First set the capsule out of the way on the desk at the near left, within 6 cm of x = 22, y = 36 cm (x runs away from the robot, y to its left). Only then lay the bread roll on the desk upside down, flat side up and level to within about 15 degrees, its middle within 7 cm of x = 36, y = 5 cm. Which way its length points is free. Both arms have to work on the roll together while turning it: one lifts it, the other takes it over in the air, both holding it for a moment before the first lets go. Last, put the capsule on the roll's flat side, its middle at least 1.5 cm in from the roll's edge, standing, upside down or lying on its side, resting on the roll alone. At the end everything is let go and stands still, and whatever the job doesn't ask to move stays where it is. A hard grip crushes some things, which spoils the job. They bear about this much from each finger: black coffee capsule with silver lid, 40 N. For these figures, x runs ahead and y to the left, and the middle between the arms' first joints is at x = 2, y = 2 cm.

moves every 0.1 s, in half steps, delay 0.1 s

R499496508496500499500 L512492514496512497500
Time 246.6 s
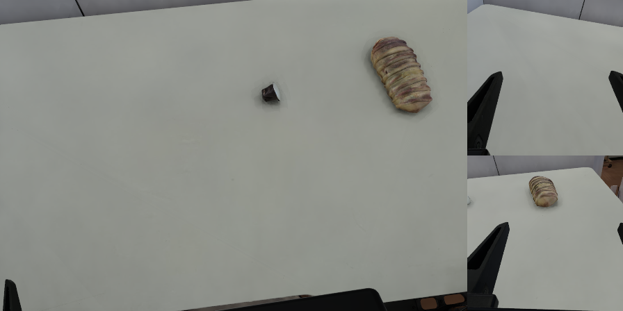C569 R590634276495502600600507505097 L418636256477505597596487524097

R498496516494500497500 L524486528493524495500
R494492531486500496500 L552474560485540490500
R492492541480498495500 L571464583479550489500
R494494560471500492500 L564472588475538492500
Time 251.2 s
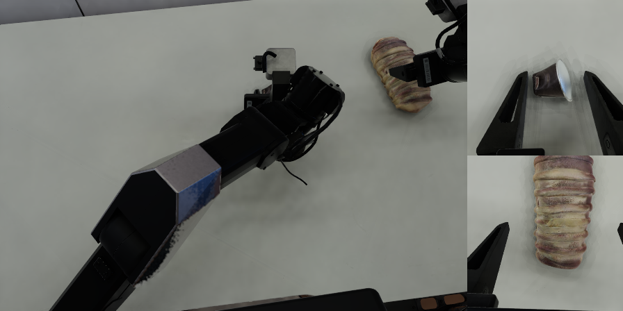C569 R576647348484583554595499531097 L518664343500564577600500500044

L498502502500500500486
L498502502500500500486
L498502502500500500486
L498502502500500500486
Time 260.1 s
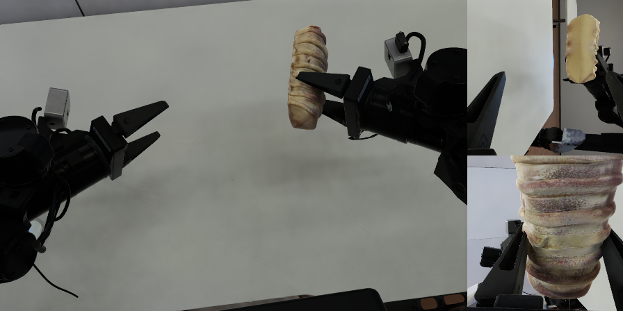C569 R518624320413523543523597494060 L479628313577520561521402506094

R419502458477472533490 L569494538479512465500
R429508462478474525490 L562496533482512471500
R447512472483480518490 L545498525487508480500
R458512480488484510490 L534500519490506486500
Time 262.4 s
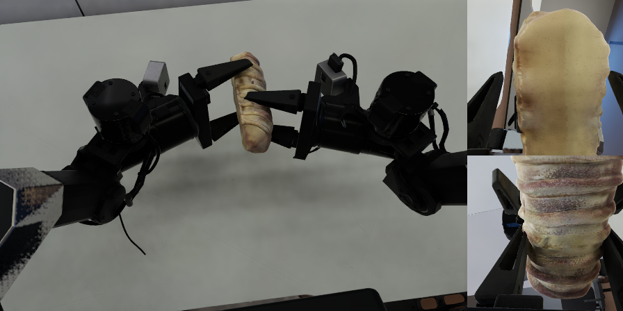C569 R503623312403507522503598480060 L506625323586508550498402519083

L500500500500500500460
L500498500500500500460
L500500500500500500460
L500498500500500500460
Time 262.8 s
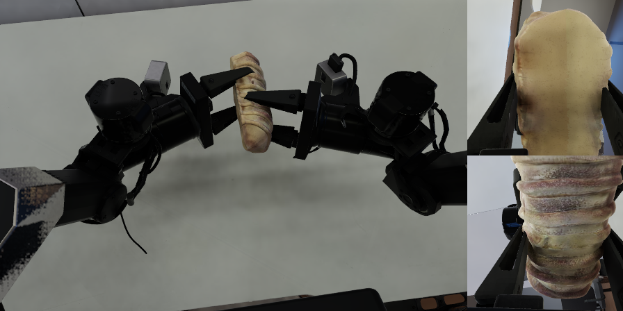C569 R503623312403507522503598480060 L506626323586508550498402519065

L500498500500500500460
hold
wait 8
R500500500500500500538
R500500500500500500538
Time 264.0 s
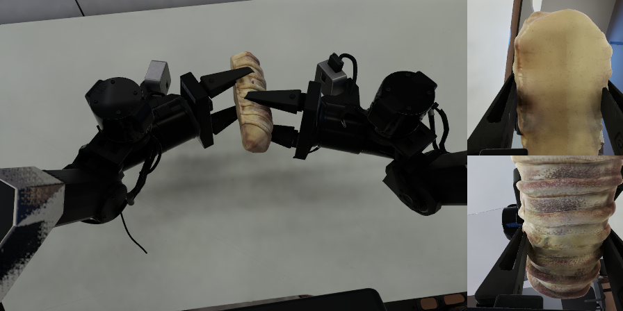C569 R503623312403507522503598480065 L506626323586508550498402520065

R500500500500500500532
R500500500500500500512
hold
hold
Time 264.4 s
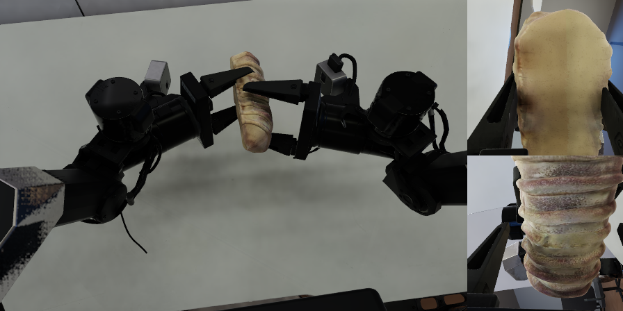C569 R503623312403507521503598480096 L506626323586508550498402520065

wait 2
R518500503 L484506498501498504490
R536500505 L466510497501494508490
R576498507496512497500 L456522498503488525490
R606494507493526495500 L454528499504484541490
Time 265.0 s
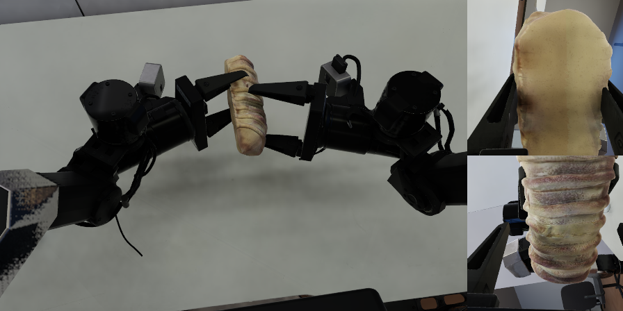C569 R510625312403510524504597476096 L500630322582519554510402518065

R624486497485536490500 L464530497505486549490
R629476490482544485500 L474526500505492551490
R613466484486540488500 L484526500505498551490
R596460479491534491500 L488524500505502553490
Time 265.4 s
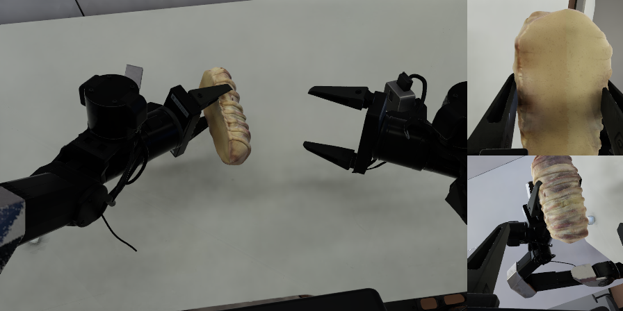C569 R529627311413525542508592461096 L495637322569542559541410517065

R569466484495524495500 L492524499503508553490
R550472489498518498500 L496522501501510551490
R527478496504510501500 L496522501501512551490
R512486498504506501500 L496528501499516552490
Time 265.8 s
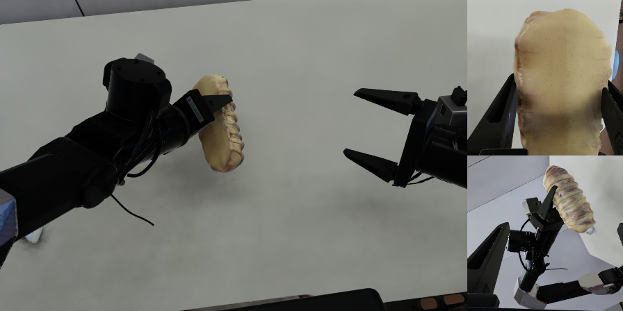C569 R539624308419530550506590456096 L493642322552564556572432511065

R506494501 L496528501499520552490
R502496500 L497528504499520550490
L498530502497522548490
L498532502495524548490
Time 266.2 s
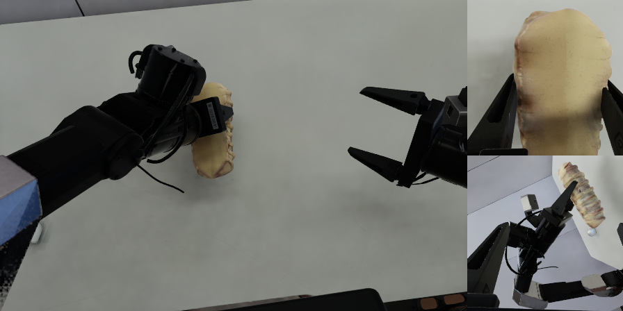C569 R539623309420529552505590457096 L491649322530583548594467497065

L498534502493526548490
L500536502493526548490
L500542502495522538490
L500548502496518530490
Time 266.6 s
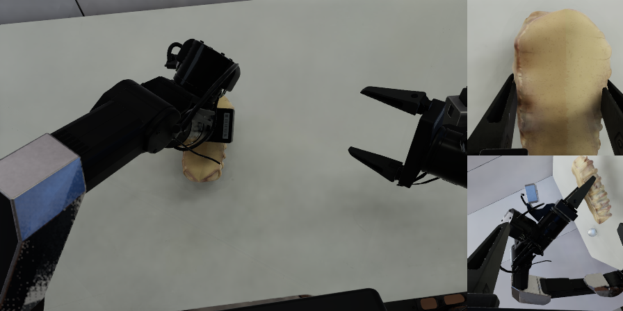C569 R540623309420529552505590457096 L490655322514590541598493483065

L498544500496510516490
L500538500497502506490
L498522500
L498510500
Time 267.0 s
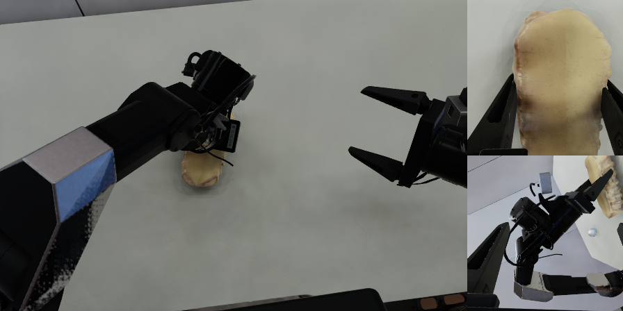C569 R540623309420529552505590457096 L490661322509592539598499479065

L500506500
L498506500
L498506500
L498506500
L500506500
L500506500
L500504500
L500504500
L500504500
L500504500500500500525
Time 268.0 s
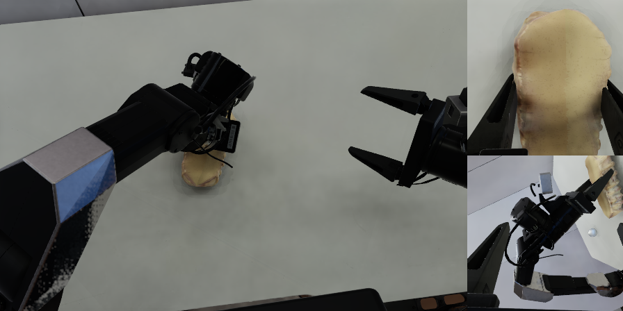C569 R540623309420529552505590457096 L490661322509591540598500479067

L500504500500500500525
L498504500500500500521
L500494500
L500488500
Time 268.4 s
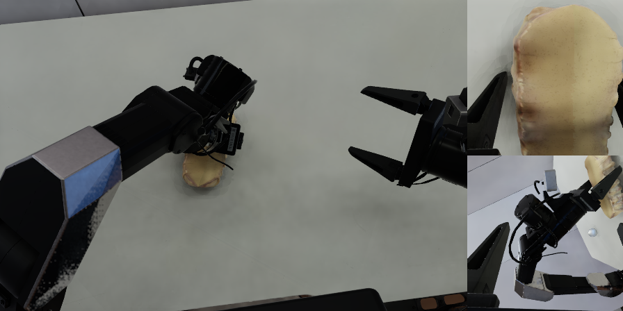C569 R540623309420529552505590457096 L490663322508592538598500479089

L500488500
L500492502
L500474500
L500452500
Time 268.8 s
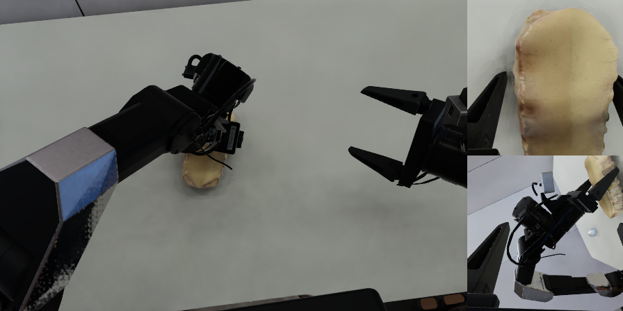C569 R540623309420529552505590457096 L490660321508592539598500479089

L487416492
L472392484502502498500
L435418460503504496500
L405458442503502494500
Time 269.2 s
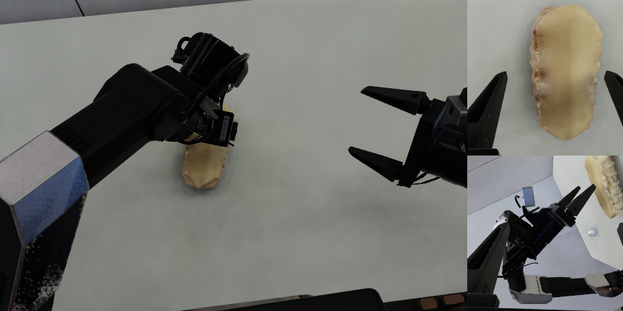C569 R540623309420529552505590457096 L485645318510591540597499477089

L382500423500500498500
L382514421
L382518421502498498490
L382518423502496498490
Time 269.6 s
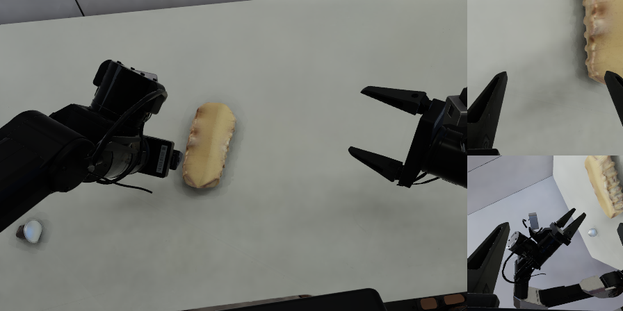C569 R540623309420529552505590457096 L463646304512591540597498475086

L382518423504492499487
L384518423505490497492
L384518423506484499488
L381516425508476501491
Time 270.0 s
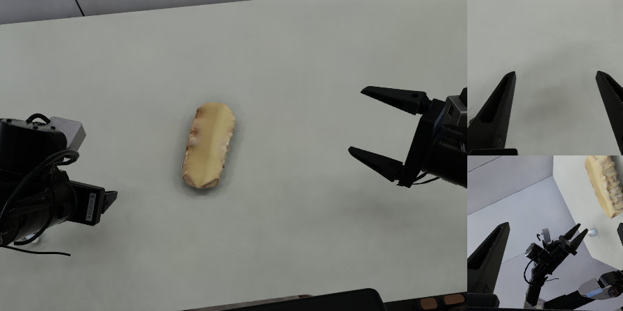C569 R540623309420529552505590457096 L441650290511589544598498480070

L395516431508472501488
L406514438506468501492
L430510454504472501494
L448508466504478501500
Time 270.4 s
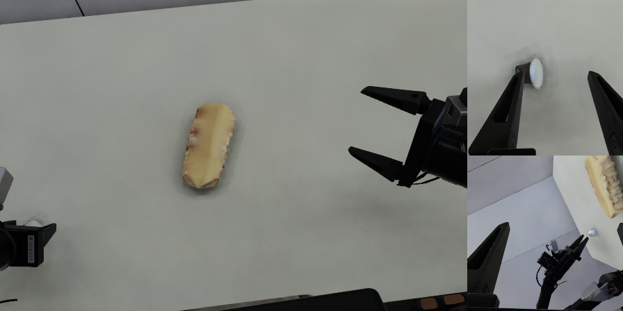C569 R540623309420529552505590457096 L423652278501587549600499498058

L474504484502488500500
L491502493
hold
hold
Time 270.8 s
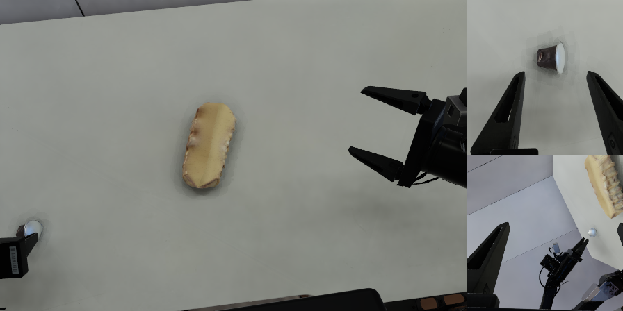C569 R540623309420529552505590457096 L420653276499587550600499503057

L499518506
L500536514
L500554516
L500558516
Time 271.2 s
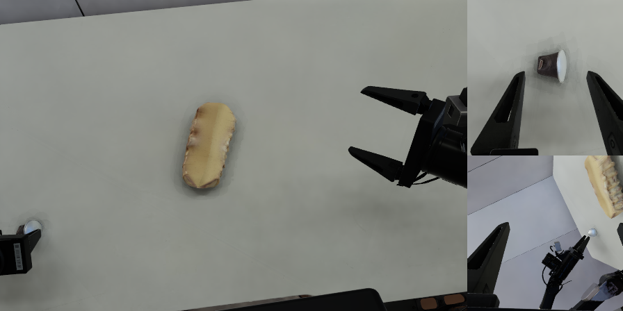C569 R540623309420529552505590457096 L420657279499586551600499503057

L501540508
L501528504
L499522506
L499516504498500502493
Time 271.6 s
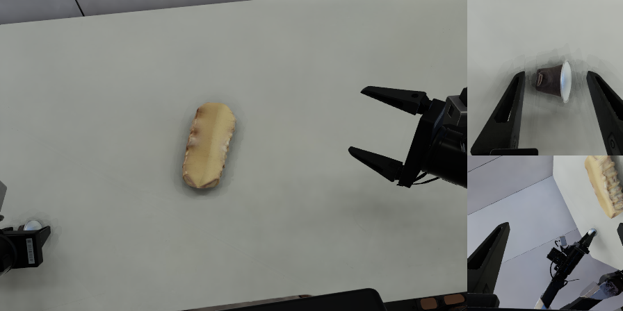C569 R540623309420529552505590457096 L419663281499586551600499503057

L500510498498500500493
L502502500500502500486
L500502498500500500486
L500502500500500500486
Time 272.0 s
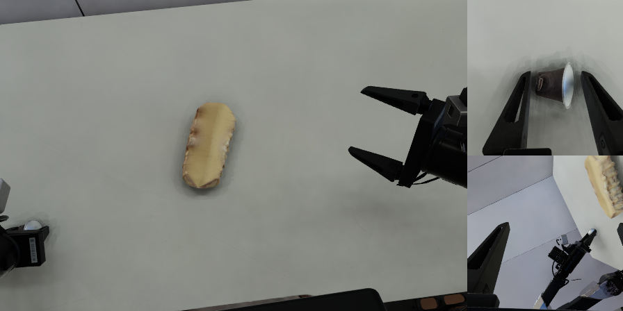C569 R540623309420529552505590457096 L419664281499587550600500503040

L500502500500500500486
L500500500500500500486
L500500498498500500486
L500500500498500500493
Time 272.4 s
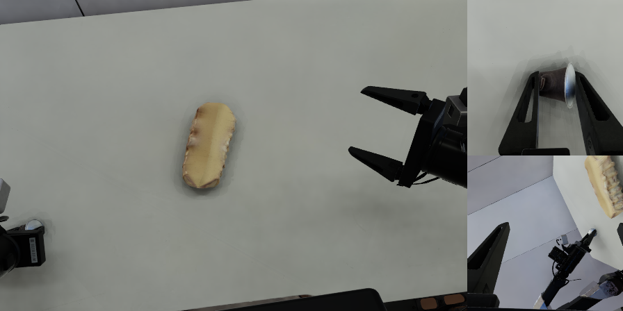C569 R540623309420529552505590457096 L419664281499586550600500503031

L500500500500500500493
L506484503500500500493
L511468506
L513456510
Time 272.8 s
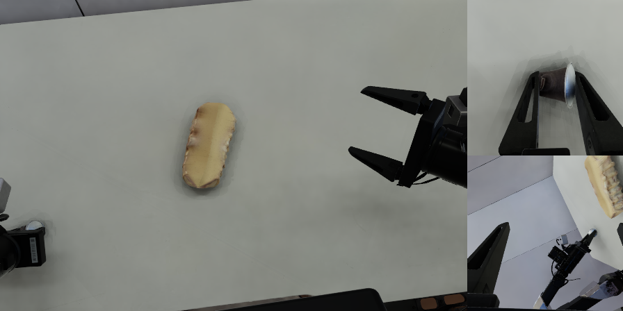C569 R540623309420529552505590457096 L420663281499588548600499503031

L514452512
L509470509
L503486507
hold
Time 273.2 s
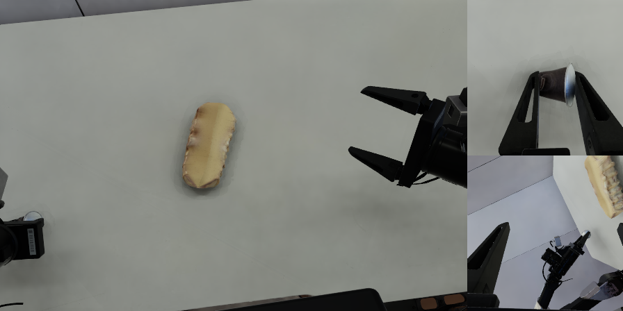C569 R540623309420529552505590457096 L422657282499587550600499503031

hold
L519488509500506500490
L538478517500514500490
L571460538500522500490
L594452550498526500490
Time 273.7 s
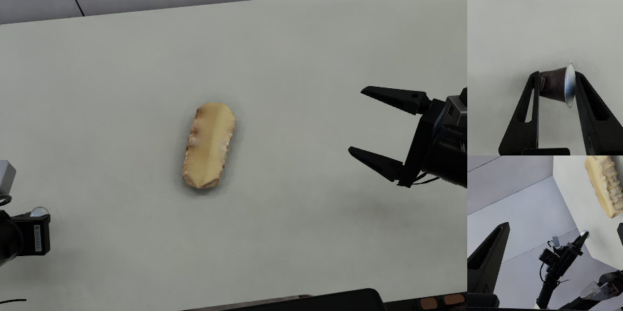C569 R540623309420529552505590457096 L428653285502587549600499497031

L613454560500528500490
L619462561500524500490
L623476562500520500490
L625484562500516500490
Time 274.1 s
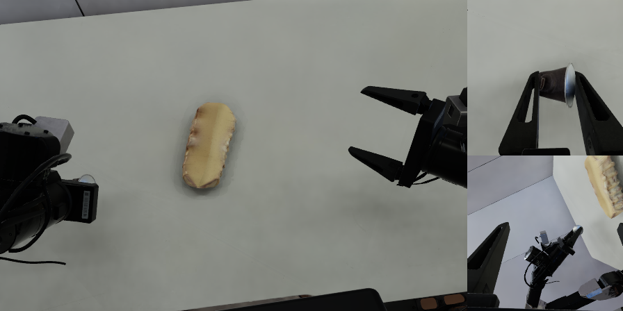C569 R540623309420529552505590457096 L450645297510587548598499482031

L625494562500512500490
L625496562500510500490
L623504562502508502490
L621510561502506502490
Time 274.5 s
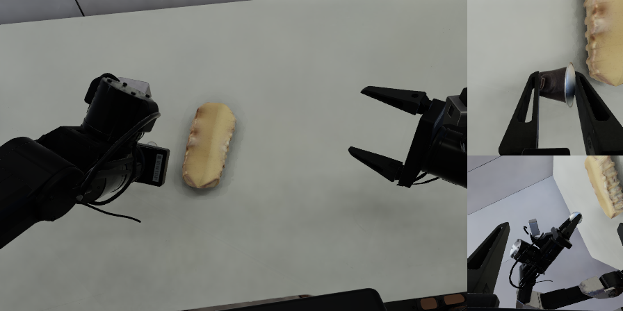C569 R540623309420529552505590457096 L473644309512587548597499477031

L600532549
L579548539
L544548520
L523538511
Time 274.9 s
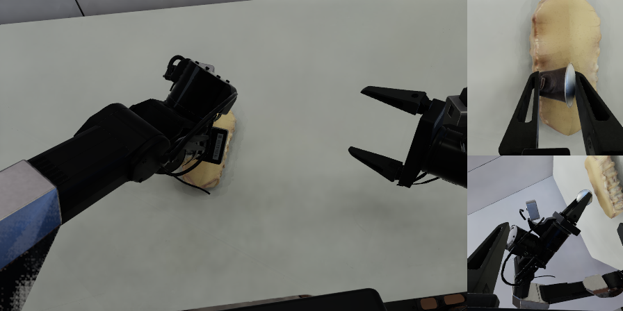C569 R540623309420529552505590457096 L489652317512587547597500475031

L506518503
L502506500
hold
hold
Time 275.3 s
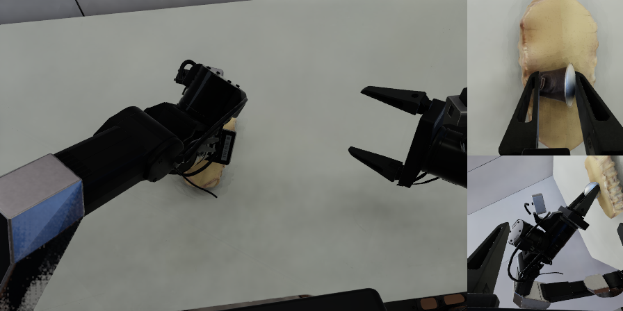C569 R540623309420529552505590457096 L489654317512587548597500475031

hold
L500500500502500498531
L500500500502500498531
L498500498500500500521
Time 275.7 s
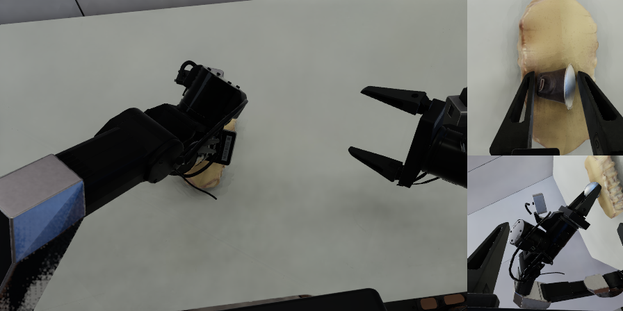C569 R540623309420529552505590457096 L489655317512587548597500475057

hold
hold
hold
hold
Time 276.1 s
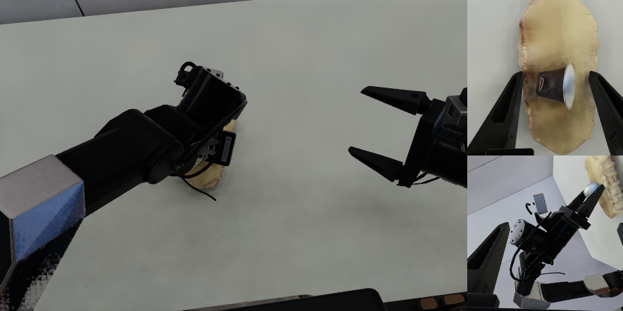C569 R540623309420529552505590457096 L489654317513587548597500475060

L498474498
L499450496
L501416494502500498510
L501400494502500498510
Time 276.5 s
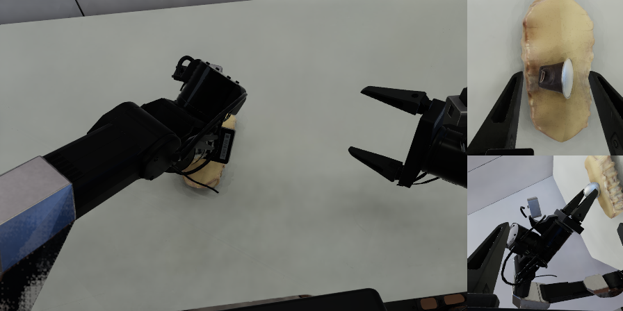C569 R540623309420529552505590457096 L489647316512587547597500475064

L501408494502500498515
L501422496502500498510
L502458498502500498506
L504484503
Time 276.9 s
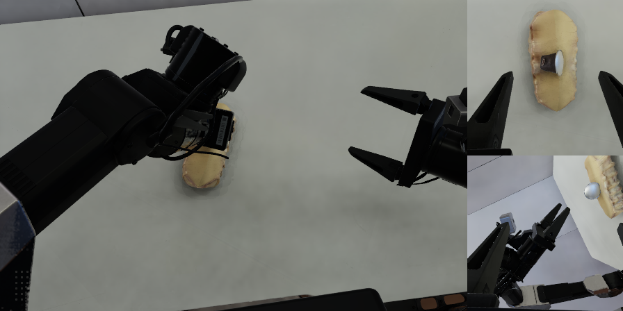C569 R540623309420529552505590457096 L489631315513586549597499475079

hold
L500504500
L500504500
L500504500
L500504500
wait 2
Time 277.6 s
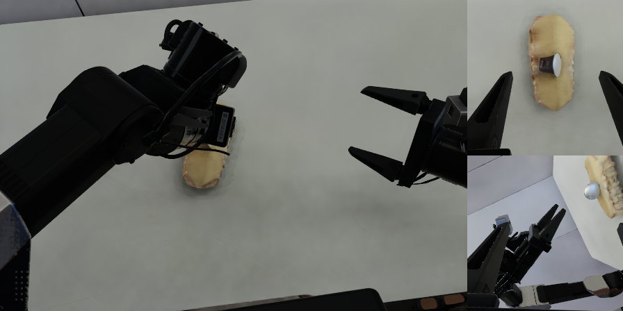C569 R540623309420529552505590457096 L489631315513586549597499475079

hold
hold
hold
hold
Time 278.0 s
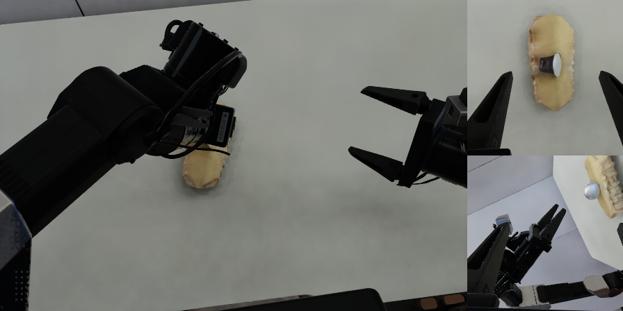C569 R540623309420529552505590457096 L489631315513586549597499475079

hold
hold
hold
hold
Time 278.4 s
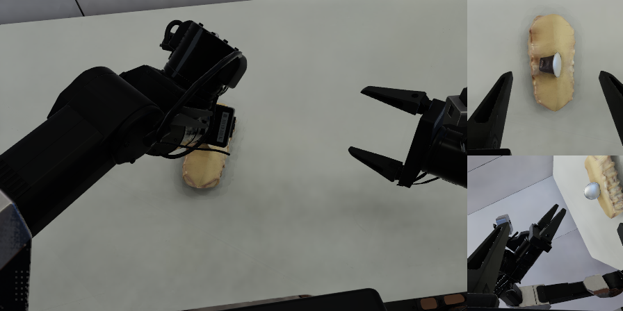C569 R540623309420529552505590457096 L489631315513586549597499475079

hold
hold
hold
hold
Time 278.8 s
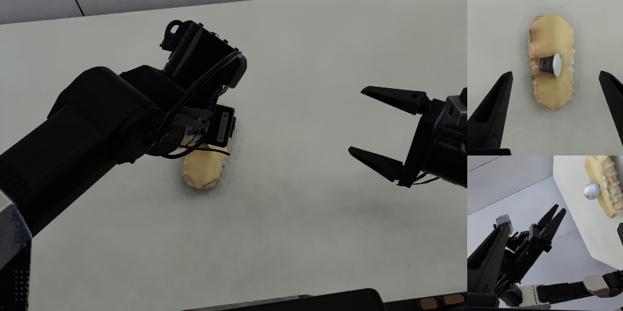C569 R540623309420529552505590457096 L489631315513586549597499475079

done
